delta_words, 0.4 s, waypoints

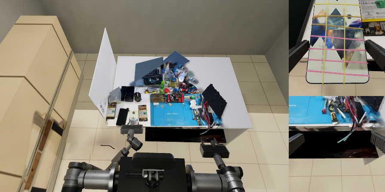R 439 1214 398, 4 61 79, 100 -3 -4, 92. L -108 1301 558, 0 76 65, 100 0 1, 76. Camera 1346, -1 84 54, 100 1 0

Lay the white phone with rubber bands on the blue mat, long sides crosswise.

R right 0 L right 75 up 5 away 20 tipaway 1 cw 26 close 40
